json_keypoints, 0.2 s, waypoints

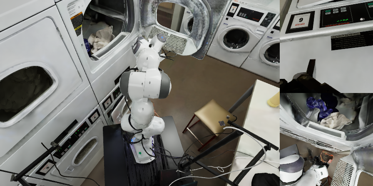R 553 -118 1394, 39 23 -89, -54 84 -2, 88. Camera -351 84 2283, 56 -11 -82, -19 -98 0
{"arm": {"points": [506.9, -146.3, 1501.2, 582.6, -163.6, 1395.0, 524.2, -73.0, 1393.3]}}

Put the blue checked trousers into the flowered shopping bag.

{"arm": {"points": [510.0, -114.4, 1563.9, 586.0, -125.7, 1457.1, 529.9, -33.8, 1461.9]}}
